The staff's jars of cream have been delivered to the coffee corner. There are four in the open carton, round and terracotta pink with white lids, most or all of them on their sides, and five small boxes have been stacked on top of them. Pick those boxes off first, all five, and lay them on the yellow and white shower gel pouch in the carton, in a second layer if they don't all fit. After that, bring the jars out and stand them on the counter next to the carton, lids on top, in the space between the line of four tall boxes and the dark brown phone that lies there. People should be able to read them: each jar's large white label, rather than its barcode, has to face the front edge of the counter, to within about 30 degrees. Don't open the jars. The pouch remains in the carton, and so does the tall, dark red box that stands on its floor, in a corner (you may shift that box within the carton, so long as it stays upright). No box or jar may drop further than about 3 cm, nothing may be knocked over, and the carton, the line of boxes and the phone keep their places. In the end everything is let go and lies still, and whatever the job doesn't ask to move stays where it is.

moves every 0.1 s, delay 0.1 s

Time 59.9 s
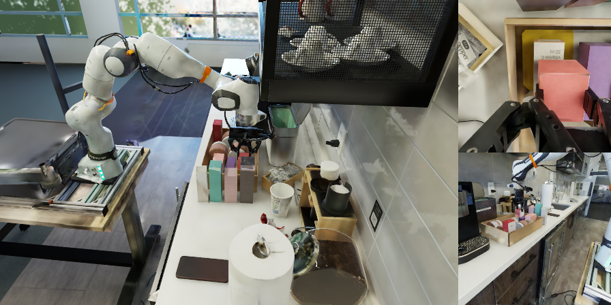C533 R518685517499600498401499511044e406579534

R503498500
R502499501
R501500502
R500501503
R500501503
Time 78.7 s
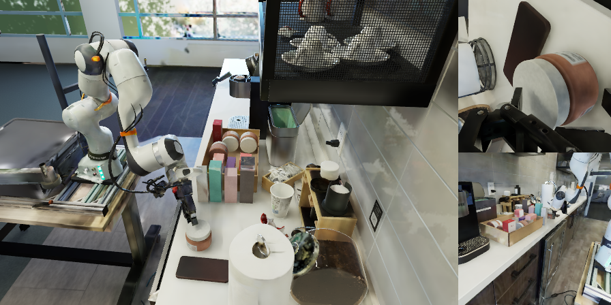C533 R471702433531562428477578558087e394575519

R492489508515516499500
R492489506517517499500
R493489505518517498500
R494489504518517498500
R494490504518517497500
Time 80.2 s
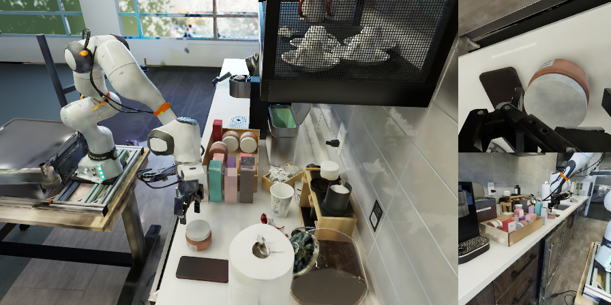C533 R468693435499596471544526586087e387572517

R503494498519518497500
R504496497518517497500
R506497498517515497500
R506498498514512497500
R506499498512509498500
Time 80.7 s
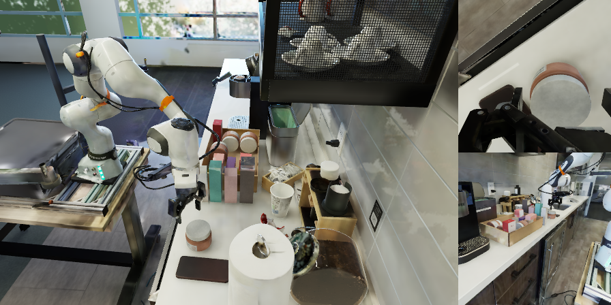C533 R467690434498600491564508577087e387574513

R506500499508505498500
R506501500506502498500
R506501501504501499500
R505501502503500499500
R504500501503500499500
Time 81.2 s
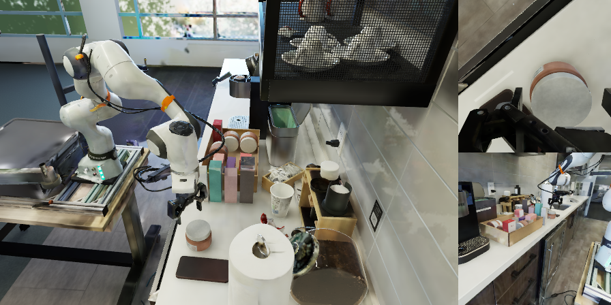C533 R467690434499600498568502573087e388576511

R503500500
hold
hold
hold
hold
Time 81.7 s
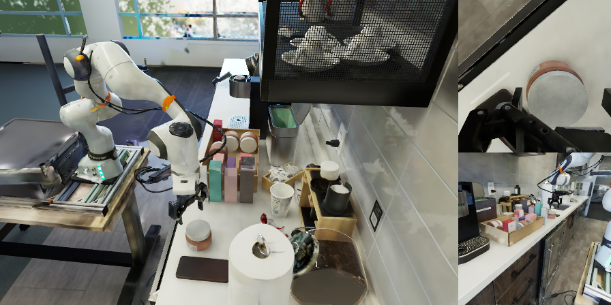C533 R469690434500600500569500573087e389576510

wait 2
R500506502
R500513503
R501525504
R503533505
R504529504
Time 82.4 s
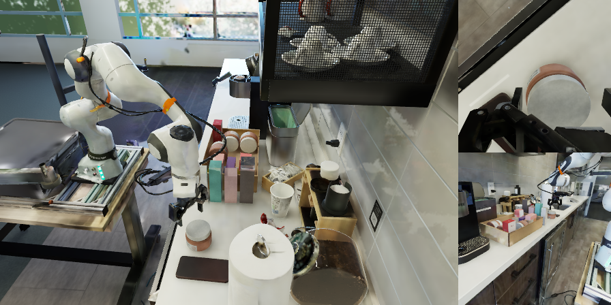C533 R468693435499600502568500573087e390577509

R507525501
R510519497
R510512497
R513506493
R514503491
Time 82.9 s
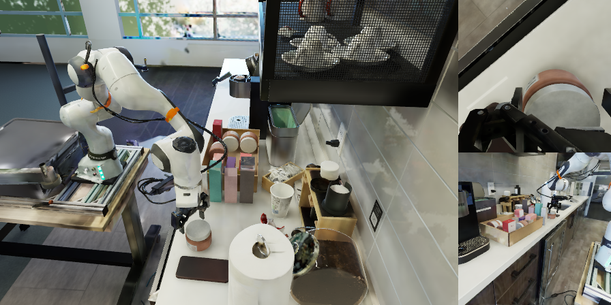C533 R469701435499600502568499573087e392581506

R514501490
R512501491
R511502492
R510502493
R510502493
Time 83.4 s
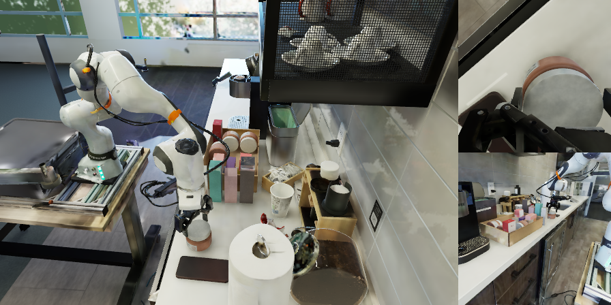C533 R473702431500600501568499573087e394583505

R509501494
R507501496
R505501498
R503501500
R502501501
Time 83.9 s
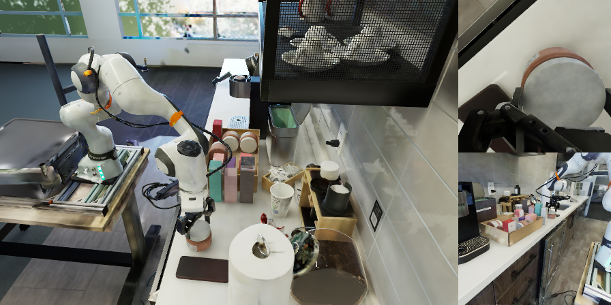C533 R475702430501600501568499573087e395585504

hold
hold
hold
hold
hold
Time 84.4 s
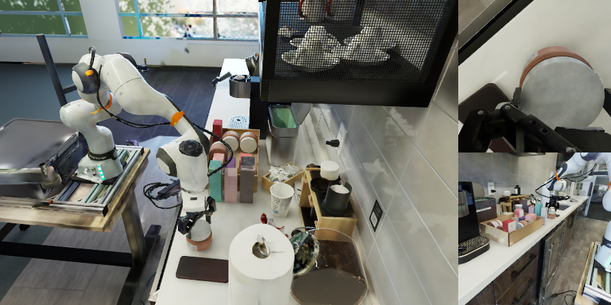C533 R475702430500600501568499573087e396585504

hold
hold
R499499499500500500460
R499498499500500500460
R499499499500500500460
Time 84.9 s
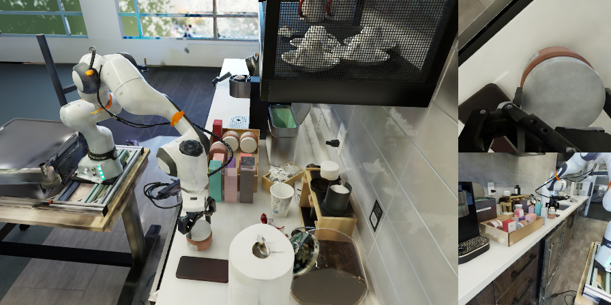C533 R475702430500600500568500573084e396585504

R499499499500500500460
R501493499500501500460
R503487499500503500490
R510484498500508500490
R517482496499512500490
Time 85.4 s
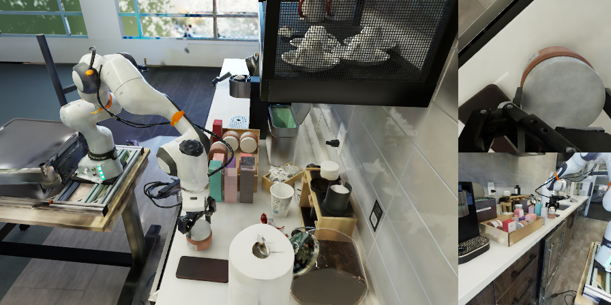C533 R475701430500600501570500571084e396585504

R525484495499516500490
R531487494499520499490
R535492493500522499490
R536496492500524499490
R538498491501525499490
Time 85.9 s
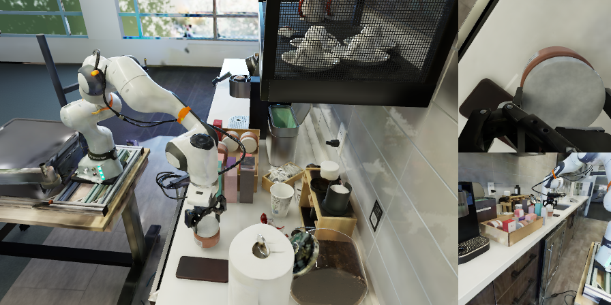C533 R483697429499600499584501554084e400588504

R539499491501525499490
R539501490501524498490
R537502491500522498490
R529502492500517498490
R524503492501515498490
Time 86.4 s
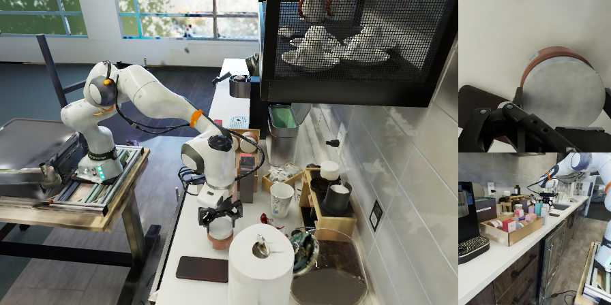C533 R495697428498600499596502527084e407597503

R520503493501513498490
R518502493501511498490
R515501494501508498490
R513502496501506498490
R510504497501504498490
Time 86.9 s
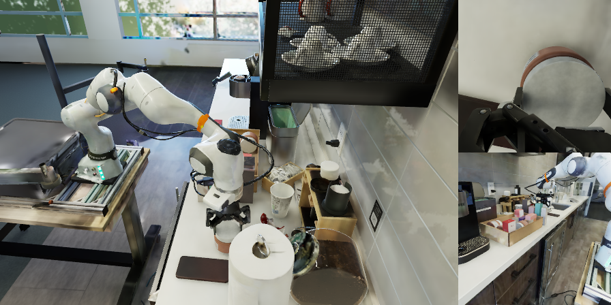C533 R501700426498600499599502513084e411604502

R508505497501504498490
R507506497502503498490
R506503497502503498490
R505501498502502498490
R504501499
